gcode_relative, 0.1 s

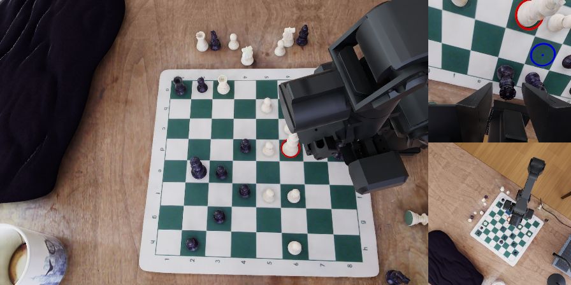R 86 24 52, -6 -1 -100, 24 -97 -1, 33. Camera 238 233 578, 9 -36 -93, -100 -3 -8

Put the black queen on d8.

G91 G1 X0.1 Y0.3 Z0.4 A0.0 B0.0 C0.0 S29.5
